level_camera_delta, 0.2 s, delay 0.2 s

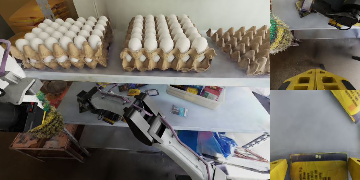R -149 585 378, 22 88 41, 88 0 -47, 77. L -287 297 181, 4 88 47, 100 0 -7, 0. Camera 598, -3 73 68, 100 4 0

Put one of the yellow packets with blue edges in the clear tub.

R503506500499500499488 L500500500500500500500
